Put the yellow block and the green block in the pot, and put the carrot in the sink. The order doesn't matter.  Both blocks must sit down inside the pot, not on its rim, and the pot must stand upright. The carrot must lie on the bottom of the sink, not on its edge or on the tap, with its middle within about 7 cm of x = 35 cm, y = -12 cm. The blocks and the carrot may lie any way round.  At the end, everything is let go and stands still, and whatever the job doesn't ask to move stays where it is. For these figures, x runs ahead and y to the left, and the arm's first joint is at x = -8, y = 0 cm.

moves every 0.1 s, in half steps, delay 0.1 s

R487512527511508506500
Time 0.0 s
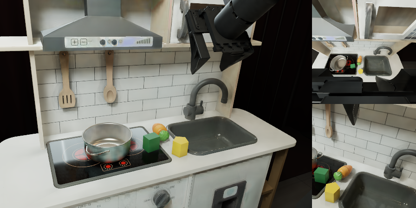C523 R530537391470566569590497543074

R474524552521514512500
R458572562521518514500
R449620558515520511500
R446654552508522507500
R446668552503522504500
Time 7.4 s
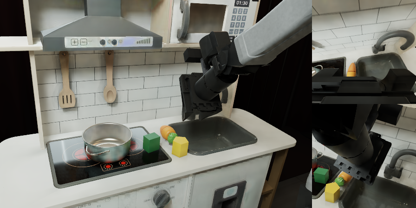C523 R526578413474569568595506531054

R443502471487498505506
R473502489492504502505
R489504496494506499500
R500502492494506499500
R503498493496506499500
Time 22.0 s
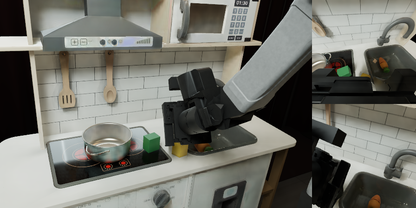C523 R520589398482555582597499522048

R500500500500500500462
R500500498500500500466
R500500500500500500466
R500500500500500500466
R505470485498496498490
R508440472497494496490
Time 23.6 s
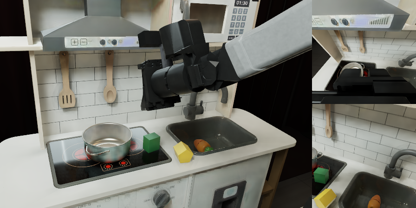C523 R495563392450543575584503554000

R510494498
R510494498
R544514487495512495518
R577532476490520490518
R617554465483530487540
R644576456478536482525
R650588465476540483535
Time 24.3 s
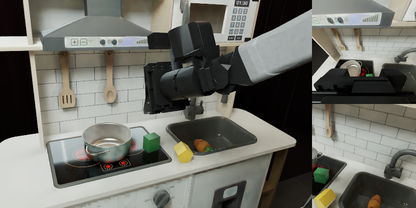C523 R503564389455544578587504548038

R641590471476540483518
R604580489479532486518
R574572503483526487506
R546550503488516490505
R530540498490510492500
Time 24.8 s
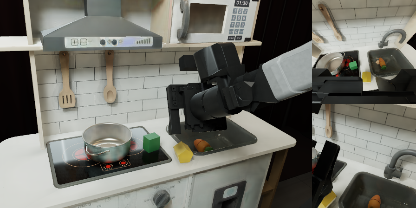C523 R522576388475555580596502529074

R523524495495508495500
R521520494495506495500
R521520494495506495500
R521520494495506495500
R519520494495506495500
R515516495497504495500
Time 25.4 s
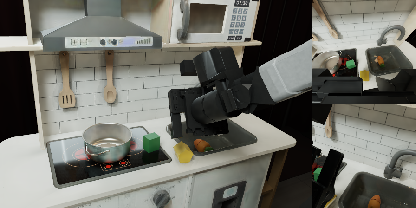C523 R524578388477556579596501527074

R509510496
R505506497
R502504498
hold
hold
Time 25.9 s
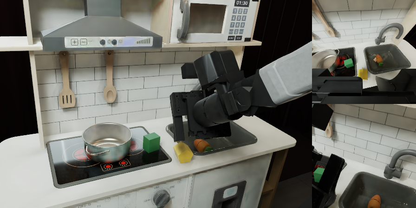C523 R525579387479557579597500526074

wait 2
R492518512502498502500
R485532524505498505500
R483552528503498504500
R483552528503498504500
R476526534508498507500
R473506536510496510500
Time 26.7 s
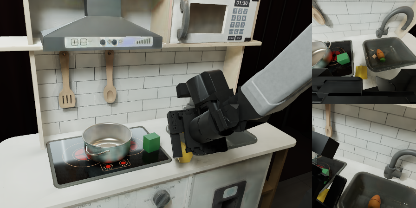C523 R525592388482563576597497525074

R474486532513496512500
R477480527512496510500
R478480521510496508500
R478480521510496508500
R478480521510496508500
R478480521510496508500
R478480521510496508500
R478480521510496508500
R467462529517494513500
R455444538524492519500
R455442538526494519500
R455440540527494521500
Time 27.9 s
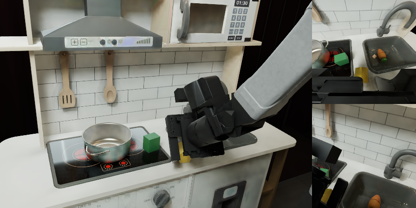C523 R525594390482562576597497525074

R463450536522494518500
R468458531517496515500
R467458529517496515500
R465458530517494515500
R468458531517496515500
R467458529517496515500
R465458530517494515500
R465458530517494515500
R467458529517496515500
R465458530517494515500
R464434534524494519500
R463408536532496524500
R456404542534494526500
R454408544532494526500
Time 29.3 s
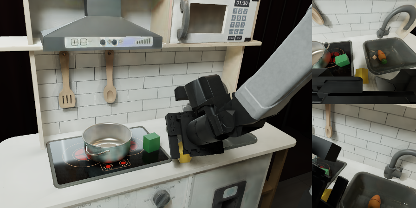C523 R524591391481559579597499525074

R469460527517496513500
R480500510503494504500
R481502508
R484496510
R478482511505496505500
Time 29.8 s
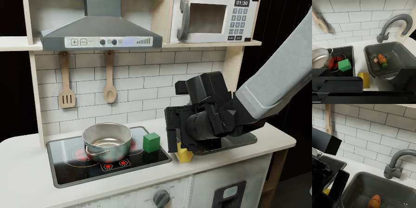C523 R522590393479555581597500525074

R478480513506494507500
R478480513506496507500
R480480512506496507500
R478480513506494507500
R482480512505496505500
R484484512505496505500
R489490506
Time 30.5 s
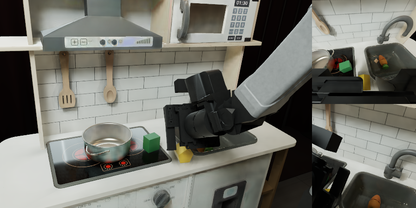C523 R521588394478554581597501525074

R494496501
hold
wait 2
R507518492495500495500
R511532485490500492500
R511532485490500492500
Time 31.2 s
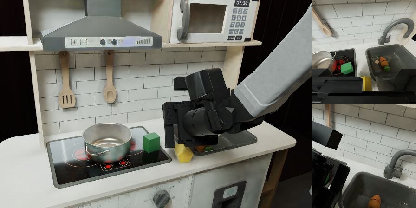C523 R520588395477553581596502526074

R510526488492500493500
R508518488493500495500
R508514490495500495500
R508512490495500495500
R508512490495500495500
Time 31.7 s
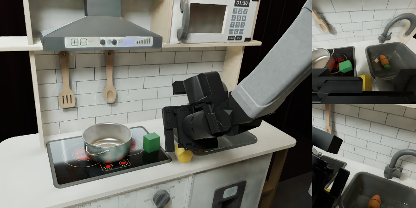C523 R521590394477555580596501526074

R508512490495500495500
R508512490495500495500
R508512490495500495500
R506512491495500497500
R507510492
R505508493
R503506495
R503506495
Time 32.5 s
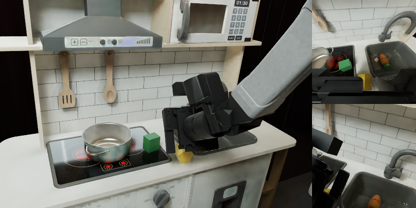C523 R521591393478557579596501526074

R503504495
R502504498
R504504497
R502504498
hold
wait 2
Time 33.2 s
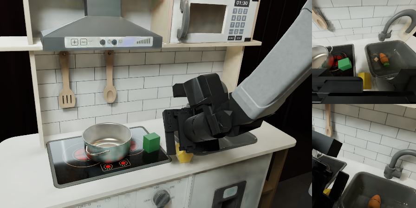C523 R522592393478558579596500526074

hold
R500498500500500500460
R500498500500500500460
R500498500502500500460
R500498502502500500462
R500498502500500500464
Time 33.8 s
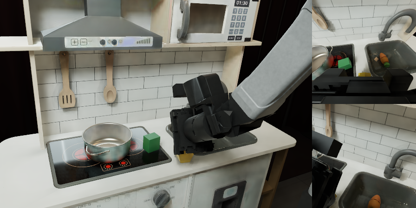C523 R522592393478558579596500526037

R498498500500500500464
R500498500500500500464
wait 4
R502472498
R503444495
R486422491500496500490
R462404496504490501490
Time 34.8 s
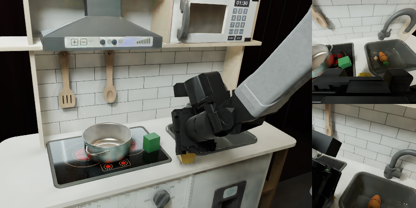C523 R523590391479560577596499526036

R418402501505480503490
R393410498505472503490
R375430499505468503490
R367450501502468502490
R372472504502470502490
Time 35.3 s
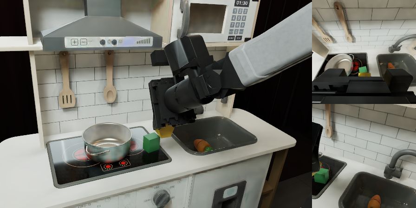C523 R504573391465555576591501542036

R378480505503472504490
R390476513506476509490
R396468520511480512490
R418480517508484509490
R435494512505488505490
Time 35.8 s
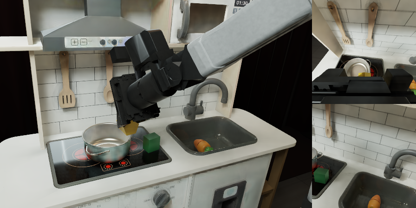C523 R484573390454557568583500556036

R455490511503492505490
R468482513506496507490
R472472514506498511490
R475470516508498511490
R475470516508498511490
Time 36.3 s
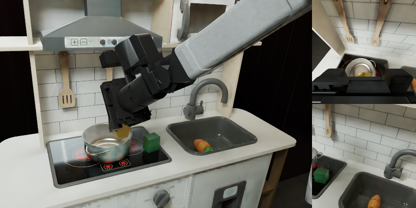C523 R481576390452559565581499559036

R475470516508498511490
R476472513506498511490
R480478510506498509490
R489490504
R496500501
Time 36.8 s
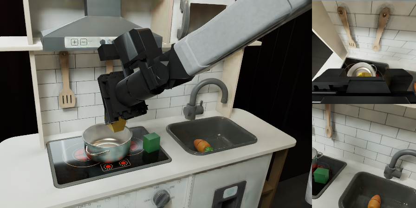C523 R478572392449554567580501560036

R500504498
R502506498
R502504498
R502504498
R502504500
R502504500
R502504500
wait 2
R493518506497500496490
R482536512495500495490
R473552520494500493490
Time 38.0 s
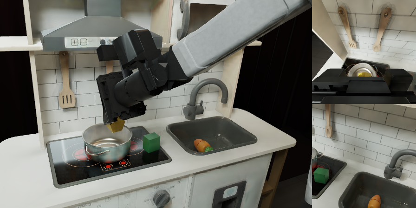C523 R477574392449555566580501560036

R470554523494500493490
R468544523495500495490
R466536523498500498490
R472522520498500500490
R477516515
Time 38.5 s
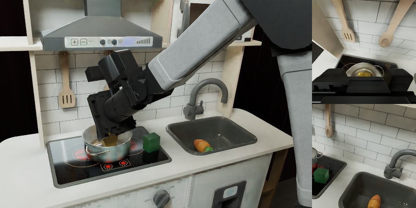C523 R472587396453562563580499560036

R484504510
R487494507
R491490506
R491490506
R491490506
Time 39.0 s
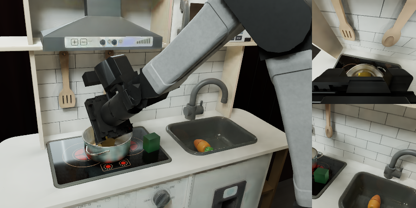C523 R471590397454563563580499560036

R491490504
R493492504
R496496501
hold
hold
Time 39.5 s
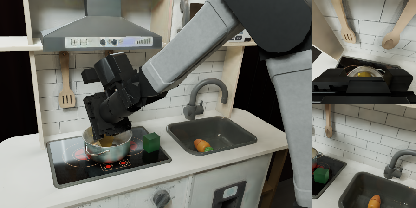C523 R470588398453561563580499560036

hold
R500502500500502498515
R500502500500502498515
R500502500500502498514
R504502499
R506504499
R506504501
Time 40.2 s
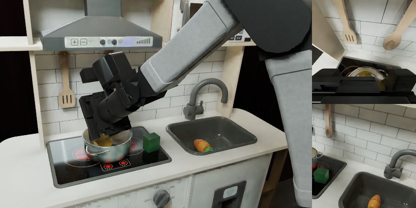C523 R469588397452561563579500561050

R506504501
R506504501
R514470491505502503500
R523434483510504510500
R544426456508500509500
R558418437508498507500
R573428440502494502506
R587454447494492493506
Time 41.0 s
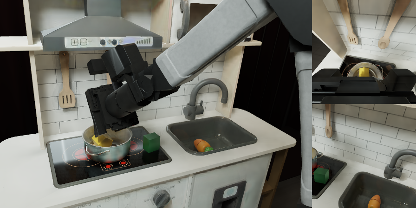C523 R474579392449557564579501561051

R616482468489494488512
R641502479484494483508
R648520502484498483511
R633528511487498484506
R587534517489494488507
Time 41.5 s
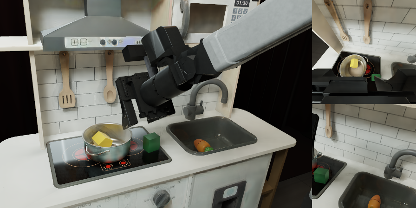C523 R495573391453561563581501559069

R551538518490492490500
R524526507494490493500
R512522498495490495500
R505506497500492498500
R505500497500494498500
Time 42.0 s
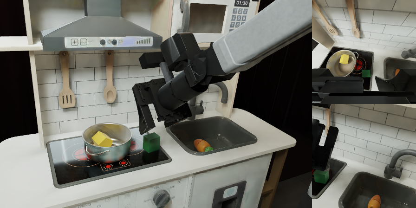C523 R503578394455566560581501559073

R508500498
R508500498
R508500498
R508500498
R505500497
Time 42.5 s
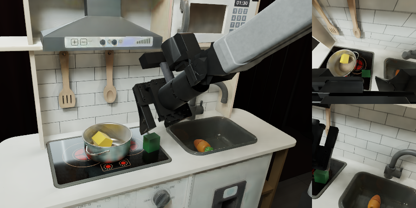C523 R503578395454566560580500560073

R503500495
hold
hold
hold
hold
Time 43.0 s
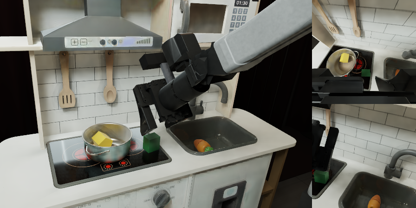C523 R503578394455567559579500561073

R495514513503500504500
R487528525505500505500
R484548532505500503500
R485568534502500500500
R487566525
R490552522500500500500
R490528519
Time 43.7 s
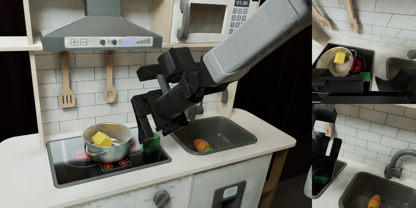C523 R502587398456569558579500561073

R491516516
R491510514505500503500
R490510512
R492510512
R494512511
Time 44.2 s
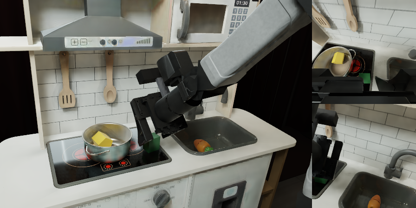C523 R502588398455568558579500561073

R496510509
R497504507
hold
hold
hold
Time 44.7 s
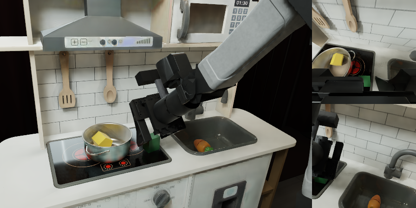C523 R501589400455567559579500561073

R502504498
R502504498
R502504498
R502504498
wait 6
R502502498500500500460
R502502498500500500460
R500500498500500500460
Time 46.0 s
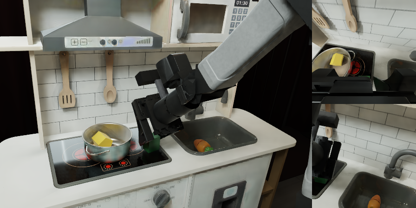C523 R501590400455567559579500561048

R498498500500500500462
R498498500500500500468
R498498500500500500469
R498498500500500500469
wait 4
R505470497
R511442494
R512422487500502500490
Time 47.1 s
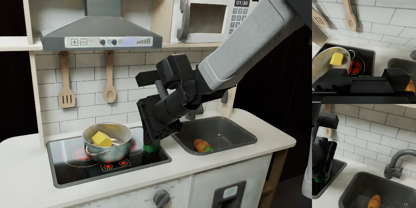C523 R501590399455568558579500561032

R512402487500506502490
R488382492508508507490
R470376492510510510490
R443394483511508512490
R419410472511506514490
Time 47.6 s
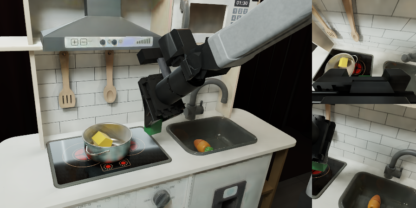C523 R500574398454565561580501560032

R408444470509506512490
R407466476509508512490
R416478491509510512490
R421484504511510514490
R446500503508510509490
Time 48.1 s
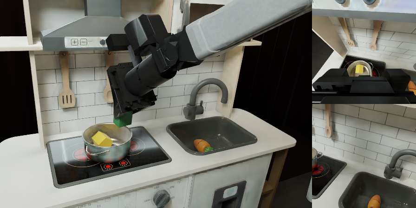C523 R482569391449560561578502563032

R463510500505508503490
R476500503503508504490
R483490506505508505490
R486478509506508507490
R484474510508506509490
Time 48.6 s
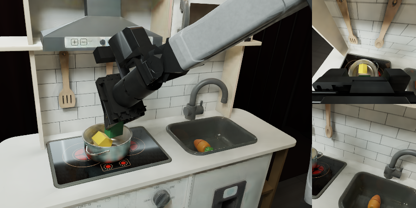C523 R478574390451562561579501562032

R484474510506506509490
R484474510506504509490
R485476507506504507490
R487480507506502507490
R493488504
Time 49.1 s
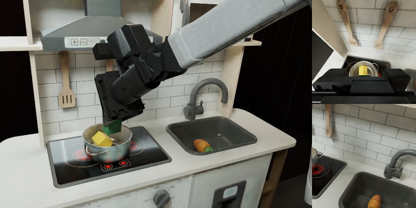C523 R477572390451560563580502560032

R498494502
hold
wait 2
R504524497497500495490
R503548495494500491490
R505570493489500488490
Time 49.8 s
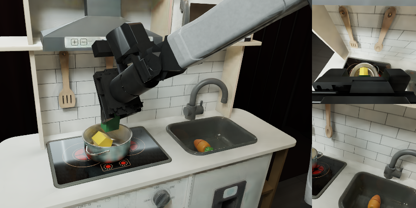C523 R476572391450558564580502560032

R506588489487500484490
R506578489488500484490
R504562489491498488490
R502538491494498493490
R503522495
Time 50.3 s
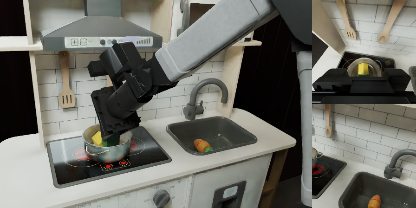C523 R476583390455565561580500559032

R503516495
R503516495
R503516495
R503516495
R503516495
R503514495
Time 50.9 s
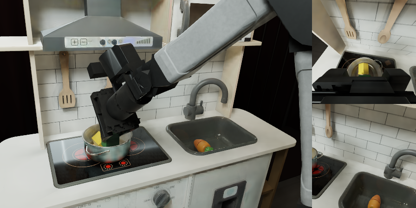C523 R476584390455566561580500560032

R503510495
R503506495
R503506495
R503506495
R503506495
R503506495
R503504495
R502504498
hold
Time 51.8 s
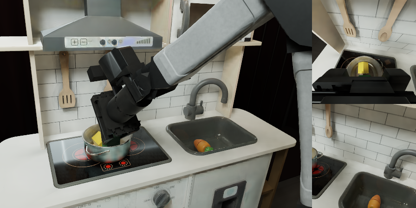C523 R476585390456567560580500560032

hold
hold
R500500500500500500515
R500500500500500500515
R500500500500500500515
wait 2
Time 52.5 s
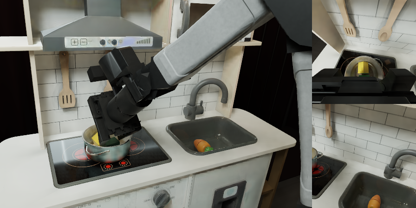C523 R476585390456567560580500560047

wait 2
R504450497508500509500
R505400495514500518500
R527386480513500516513
R542378469511500514513
R548408465506500509520
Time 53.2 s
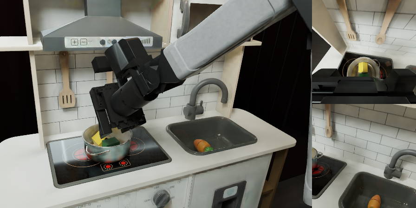C523 R478573388451559564580502560062

R548452465500500502512
R537490474497500495507
R530506479494500491500
R522502487494500493500
R516494490
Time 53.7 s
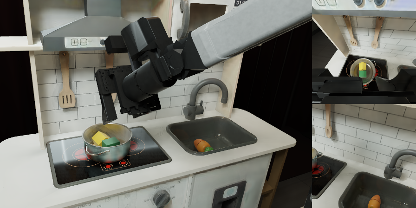C523 R483568385450557565580503560074

R514492491
R515490493
R513490493
R507490496
R504494499
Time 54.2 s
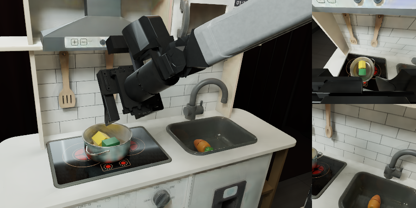C523 R484567384450559564580503560074

hold
hold
hold
hold
hold
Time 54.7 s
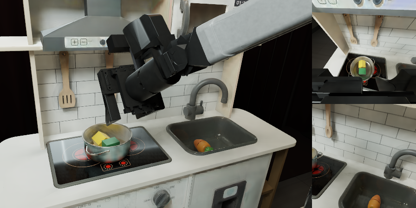C523 R485567383451559564580503560074

hold
hold
hold
hold
hold
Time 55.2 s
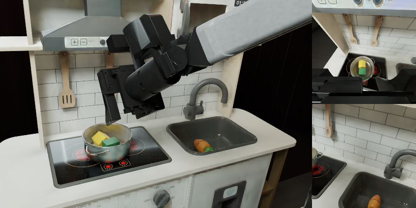C523 R485567383451559564580503560074

hold
hold
hold
hold
hold
